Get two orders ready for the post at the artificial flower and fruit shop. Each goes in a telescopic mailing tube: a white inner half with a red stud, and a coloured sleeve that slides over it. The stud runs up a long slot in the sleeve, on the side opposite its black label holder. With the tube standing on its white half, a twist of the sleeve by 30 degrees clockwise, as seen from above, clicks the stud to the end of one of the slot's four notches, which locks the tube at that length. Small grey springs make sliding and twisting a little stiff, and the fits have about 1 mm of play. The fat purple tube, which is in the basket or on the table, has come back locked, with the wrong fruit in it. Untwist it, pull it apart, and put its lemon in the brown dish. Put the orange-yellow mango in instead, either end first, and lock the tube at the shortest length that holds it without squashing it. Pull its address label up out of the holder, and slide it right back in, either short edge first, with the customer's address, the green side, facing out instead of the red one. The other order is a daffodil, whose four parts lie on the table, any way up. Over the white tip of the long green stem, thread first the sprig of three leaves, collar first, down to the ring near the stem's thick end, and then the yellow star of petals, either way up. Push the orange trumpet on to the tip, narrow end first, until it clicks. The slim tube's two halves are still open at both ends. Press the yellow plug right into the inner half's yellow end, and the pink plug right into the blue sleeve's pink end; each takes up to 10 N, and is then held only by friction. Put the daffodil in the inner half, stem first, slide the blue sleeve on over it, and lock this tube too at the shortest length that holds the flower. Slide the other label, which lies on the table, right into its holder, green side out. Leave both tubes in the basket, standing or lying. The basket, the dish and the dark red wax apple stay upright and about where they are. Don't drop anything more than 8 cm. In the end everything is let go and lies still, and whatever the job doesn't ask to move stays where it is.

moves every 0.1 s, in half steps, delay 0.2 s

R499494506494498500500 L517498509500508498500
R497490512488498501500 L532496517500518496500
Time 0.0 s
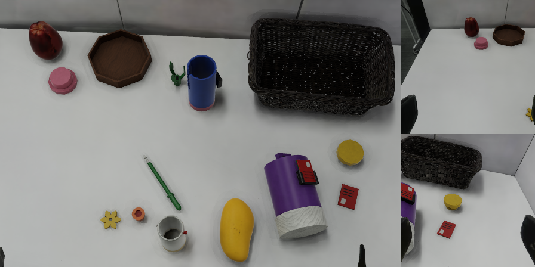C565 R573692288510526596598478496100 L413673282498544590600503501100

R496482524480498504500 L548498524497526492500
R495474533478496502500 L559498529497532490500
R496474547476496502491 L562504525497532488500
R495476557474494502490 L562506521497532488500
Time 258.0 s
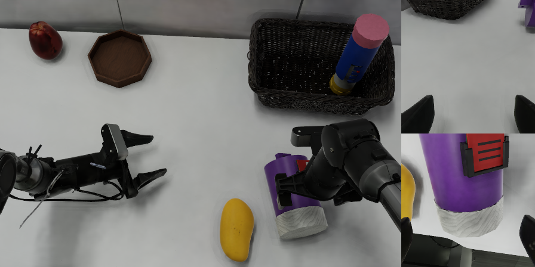C565 R544713310494599488599507510098 L475729341586539535537500407069

R502514498494492495500
R502514496494492495500
R501516494494492495500
R501516492494490495500
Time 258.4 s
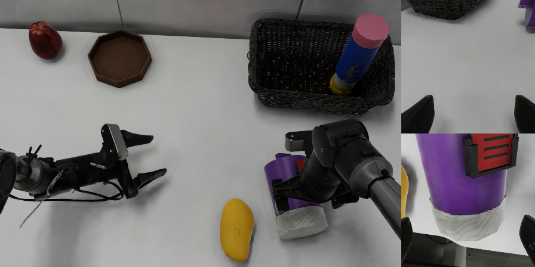C565 R544715309497599484599505513098 L475729341586539535537500407069

R503514492494492495500
R503512494494494495500
R503510494496494496500
R504508496496496496500
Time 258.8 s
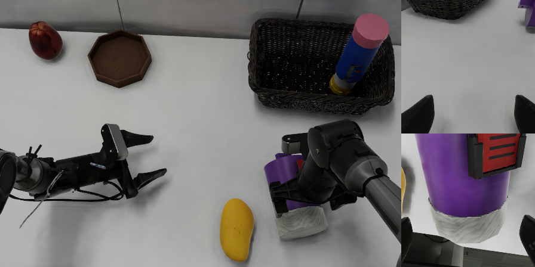C565 R543716309499599483599504515098 L475729341586539535537500407069

R504506496496496496500
R504506496496496496500
R504506496496496496500
R502504498
hold
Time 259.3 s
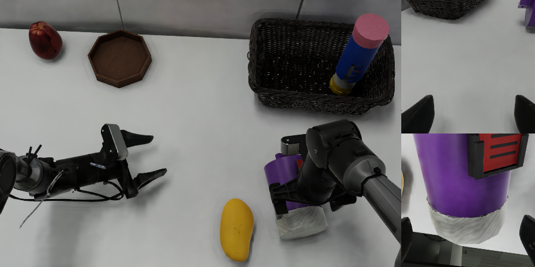C565 R544717308500598481599503516098 L475729341586539535537500407069

hold
hold
hold
hold
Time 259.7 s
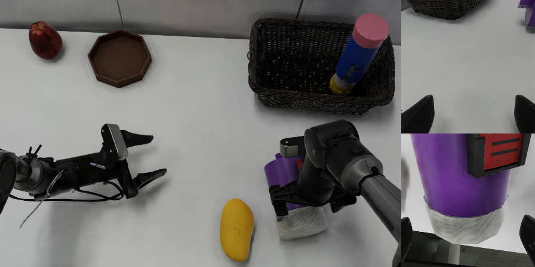C565 R544717308501598481599502517098 L475729341586539535537500407069

R498518500
R498532496502500496500
R498536498
R500536496
R502532496
R501530494
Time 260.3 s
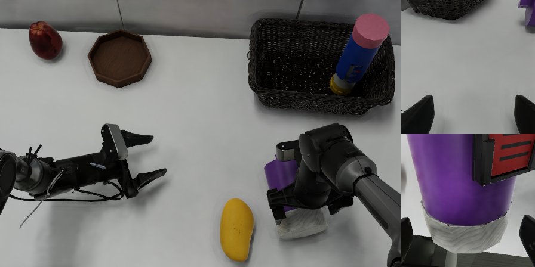C565 R544721307503598481598501519098 L475729341586539535537500407069

R501528494
R500522496
R500520496500502498500
R502520496
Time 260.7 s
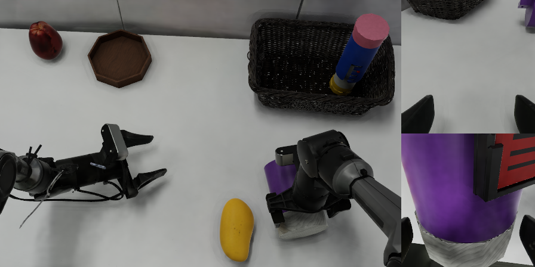C565 R544725307503598481598501519098 L475729341586539535537500407069

R501522494
R501518494
R502512496
R502508498
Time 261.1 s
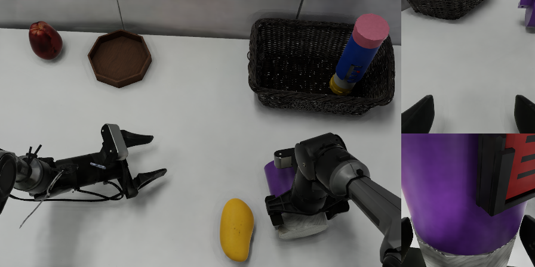C565 R544727306504598480598500519098 L475729341586539535537500407069

R500506498
R500506498
R500506498
R502504498
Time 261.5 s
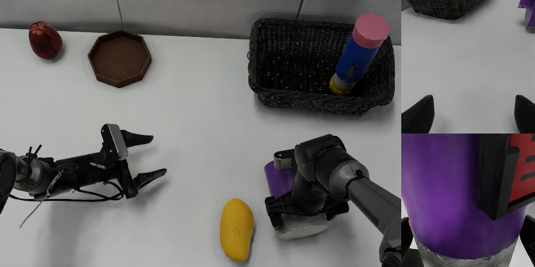C565 R544728306504598480598500519098 L475729341586539535537500407069

R500504498500502500479
R500502498500500500479
R500500500500500500489
R500500500500500500489
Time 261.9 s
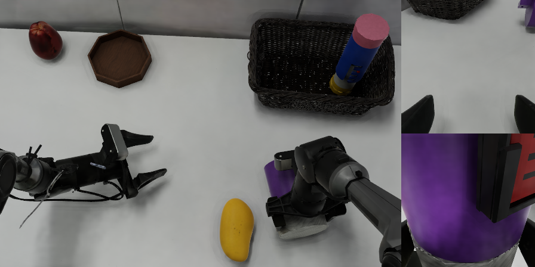C565 R544728306504598480598500518089 L475729341586539535537500407069

R500500500500500500489
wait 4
R500480500
R500462500
R502450498
R500440500
R497450508
R495462512506500503490
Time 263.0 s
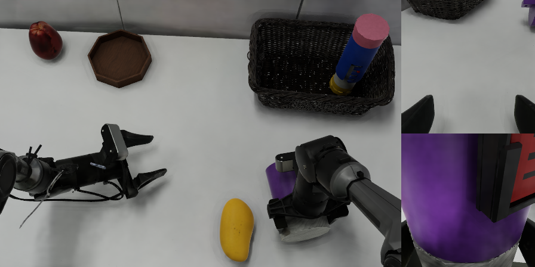C565 R545725304505597477598499518089 L475729341586539535537500407069

R495472512506500503490
R497476512506500503490
R497476512506500503490
R495476512506500503490
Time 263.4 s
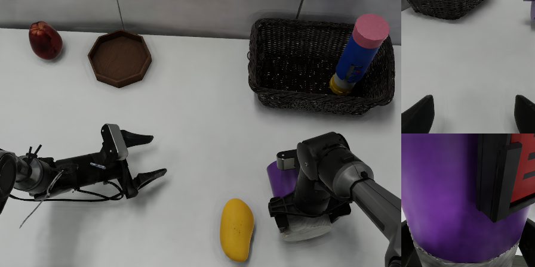C565 R545724304505597478598499518089 L475729341586539535537500407069

R495480510
R497488506
R498494502
hold
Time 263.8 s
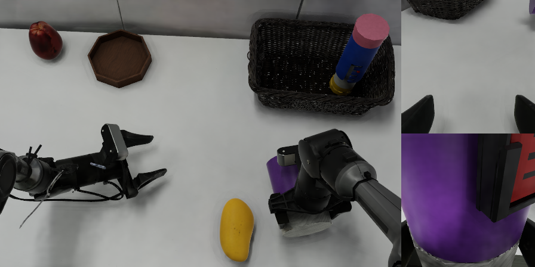C565 R544721306504598480598500518089 L475729340586539535537500407069

hold
hold
R498502520505502494490 L508478501
R497504538509502485490 L516456501498502500500
R492504547513502483490 L522436500496504500500
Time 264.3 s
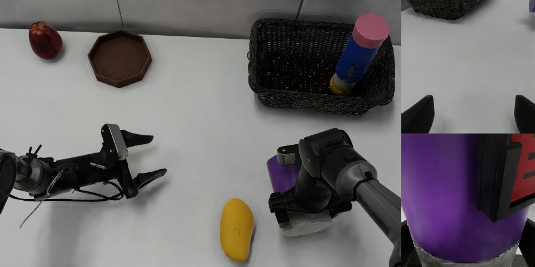C565 R544720306504598481598500518089 L475728341586538535537501407069

R494504545512502481490 L528428496494506502500
R493504539513502483490 L528428496496506502500
R493502535515502483490 L526424498
R491500533515502483490 L524422498
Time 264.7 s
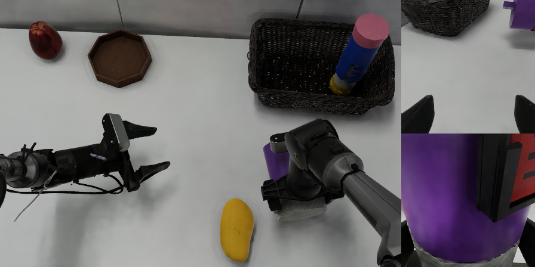C565 R542720314512599488598490517089 L479716340587538532535500406069

R491498531515502483490 L522422498
R490498529516502481490 L520420496498496504500
R494498525518502478490 L518418495500494504500
R496498520516502481490 L514432497500494502500
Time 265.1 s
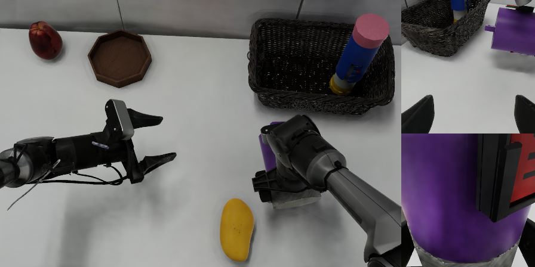C565 R540719318519598496597481515089 L482703339587538531534500406069

R499500516516502481490 L510446499
R501500516516502481490 L508454499500494502500
R503500514516502481490 L500466522506488503500
R505502514514502481490 L491476543512484505500
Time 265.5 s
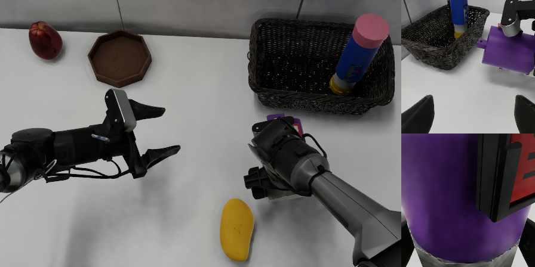C565 R538718321528596505595471512089 L484692338586539533536500407069

R507502511514502481490 L483484558516480505500
R507504509514502481490 L479484564518478504500
R507504511516500479490 L475484562517476507500
R509504511518500478490 L473488560515478507500
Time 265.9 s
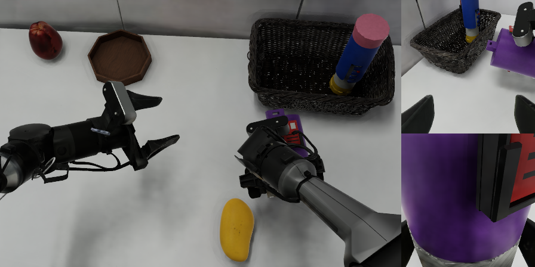C565 R538717323536593512593463509089 L482689343582538542542508410069

R511506509518500478490 L471492557513478507500
R511506511518500478490 L470492553513478507500
R507508513522500478490 L468494553511478507500
R505506518524498476490 L466494553511476509500
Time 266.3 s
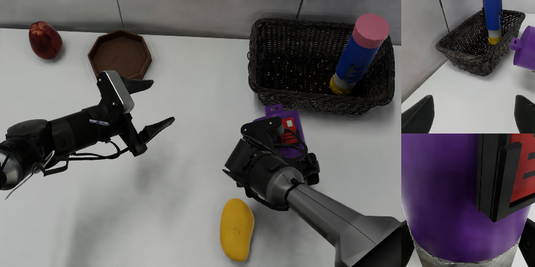C565 R538717324544588521589455505089 L479687350577537553550517415069

R500506522528496476490 L460494553511476509496
R496504528532494477490 L456496554511474511500
R487504537538492479490 L444494557511470515494
R476504544543490480490 L435494560509466517495
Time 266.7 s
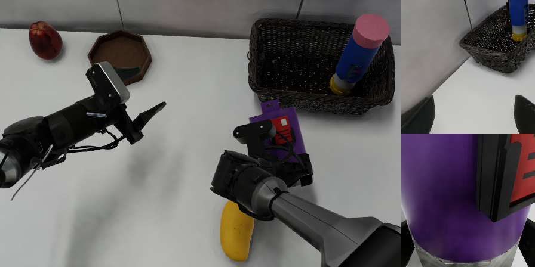C565 R537718327551579533584446499089 L474686357568537563558525422067

R460504549545488486490 L423496559508462521493
R450504554545486490490 L414496557506460522494
R457502544536488493490 L433496542503470518500
R450500546534488499490 L437496533499472516495
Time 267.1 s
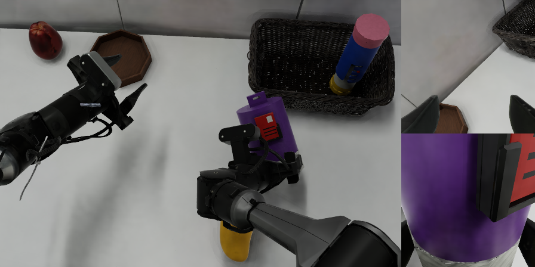C565 R532719334555566552580440491089 L463687365551540576567536435058

R440500549536486501490 L438498529497472516495
R442498547534488501490 L444496525497476514500
R434500548533486505490 L446500521495478514495
R430500548533486507490 L445502517491478513495
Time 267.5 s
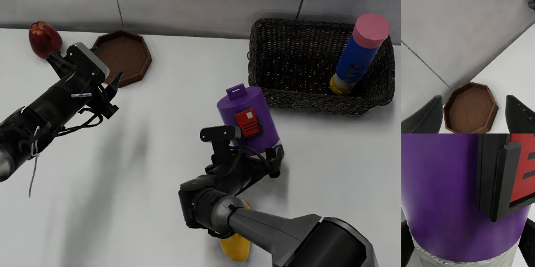C565 R523721341551557565581443487089 L453688370536545581571543444053

R428500546533486507490 L447504514491480513500
R423502544533486509490 L449506508487480513494
R419502545533486511490 L452508506485482513494
R417500545531486513490 L454510504483482511500
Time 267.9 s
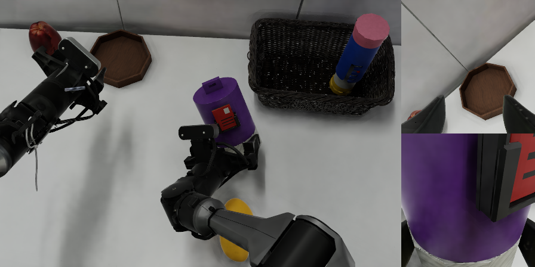C565 R512723348543549576585449484089 L445690371525552582573546449047

R443496533523490508490 L468506503489488507500
R442494531523492510490 L476508502488492505500
R437494535527492514490 L480510500486494505500
R425496540529490516490 L480512498482494505500
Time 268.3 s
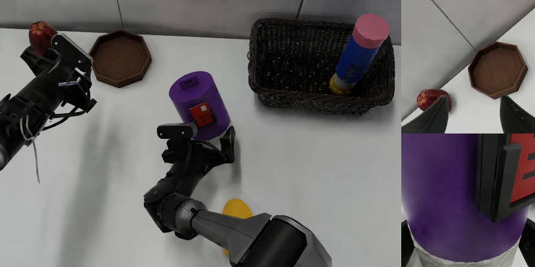C565 R501726353536543583589458484089 L439691371516559579573547451044

R417496541532490517490 L482516497482494503493
R415494541532490521490 L486518495482494501493
R423490534530490520490 L490518497482496501500
R423488536530492524490 L494518495482498501500
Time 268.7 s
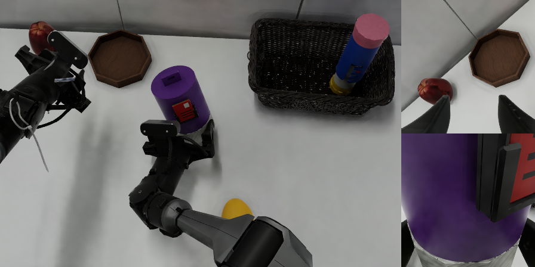C565 R488728360528535589594470482089 L437693370512565575573545449038

R421486539532492525490 L498520494480500500500
R444484529526494518490 L500516496484500499500
R456484522521494516490 L504516496484502497495
R459482519521496516490 L505516494484504497495
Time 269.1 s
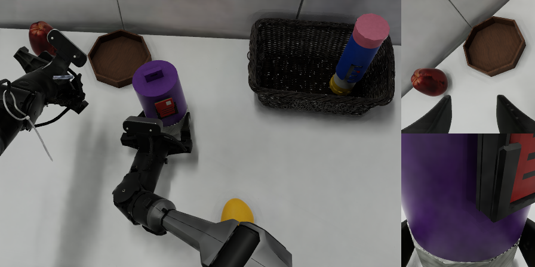C565 R477730366521527594597486482089 L436695369511572569572542445038

R463482519521498516490 L509516491480506496500
R469484517519498514490 L515518491477508494500
R479502510515498507490 L523516490475512490500
R486518505512498503490 L531516487475516488500
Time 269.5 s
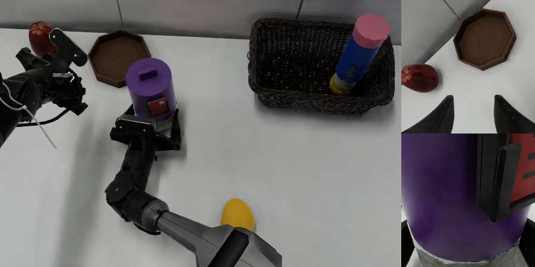C565 R472731369518523596598497482089 L437697368514577562571536439034

R492520503510498499490 L543512486475522484500
R494516500508498497490 L551508486476528482500
R494510500506496496490 L561502489478532478500
R496508500504496496490 L569496488480536474500
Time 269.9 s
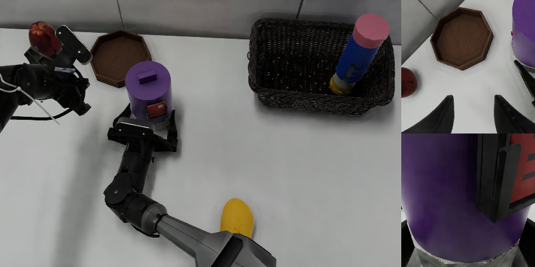C565 R471734370518519596598502481089 L442698366526583550566523428034

R496508498504498496490 L570490492486536473500
R496508498504498496490 L570484492490538473500
R498508498502496496490 L548488494492526481500
R498508498 L544488496494522480500
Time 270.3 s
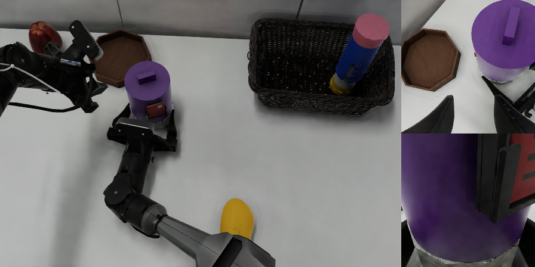C565 R470734370518518597598501482089 L452697365545581537553509416034

R498508498 L540488497496520480500
R498508498 L536490497497518484500
R498508498 L534488497499518484500
R500508500 L532490499499516486500
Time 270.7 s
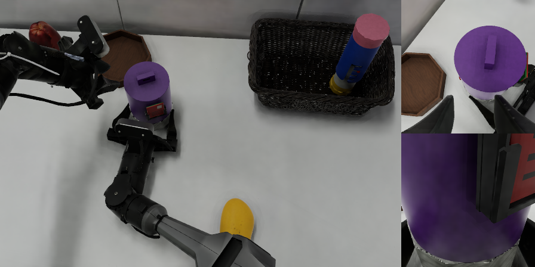C565 R470734370517518597598501482089 L457695366555577532545505411034

R498508500 L530490500499514486500
R498506498 L524492498497512488500
R500506500 L522496498497510490500
R500506500 L524498500497510490500
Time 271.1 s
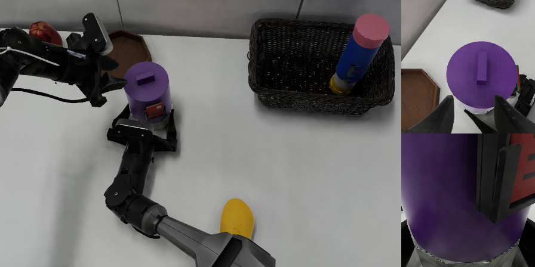C565 R470734370517517597598500483089 L460694366561574529539503408034

R500506500 L526500502499510490500
R500506500 L524498500497508492500
R500506500 L518498499498506494500
R500506500 L514496497498504494500
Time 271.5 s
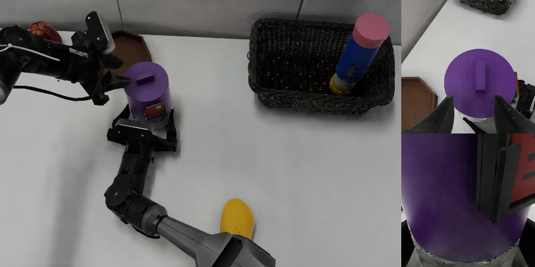C565 R470734370517517597599500483089 L462695367564572527537503407034

R500504500 L514496495498504494500
R500504500 L514498495498504494500
R500504500 L512498495496504496500
R500504500 L510498495498504496500
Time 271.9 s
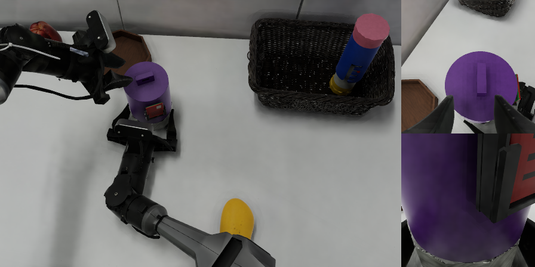C565 R470734370517517597599500483089 L463694367564572527537502407034

R500504500 L508498495
L506500498
L504500498
hold
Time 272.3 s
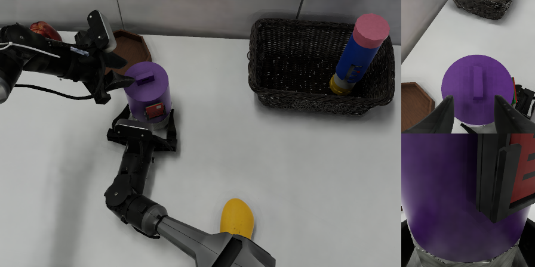C565 R470734370517517597599500483089 L463694367566571526536501407034

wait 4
L512512503
L525522506
L525524508502500500500
L521522512
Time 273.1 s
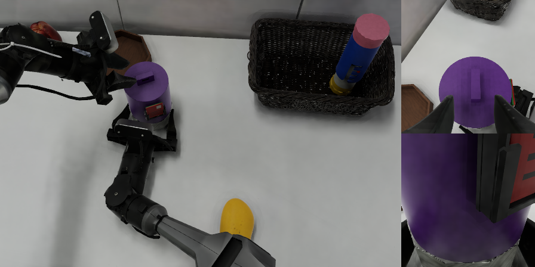C565 R470734370517517597599500483089 L466695366566571524534500406034

L515520515
L511518513
L511516513
L507512511
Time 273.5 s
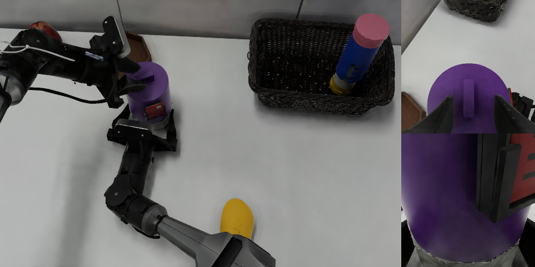C565 R470734370517517597599500483089 L470699367567571523533500406034

L507510511
L507510513
L509510513
L505506512
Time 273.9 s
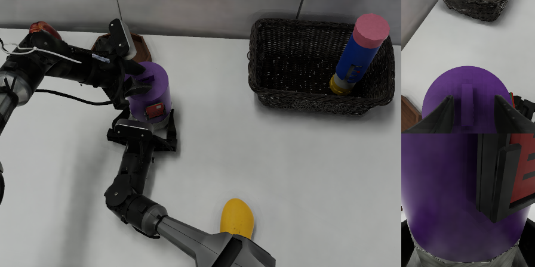C565 R470734370517517597599500483089 L471701367567571523533499406034

L501500512504496500500
L497498512504496500500
L497498510
L497498510
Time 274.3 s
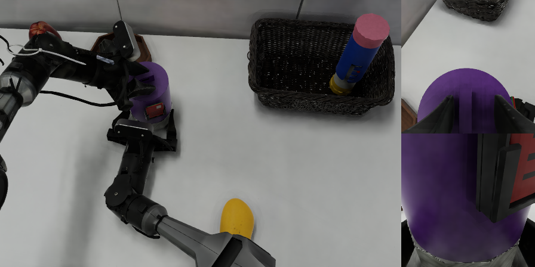C565 R470734370517517597599500483089 L472702368567571523533499406034

L495500510
L497500508504498502467
L497500506502498500467
L498500502502498500482
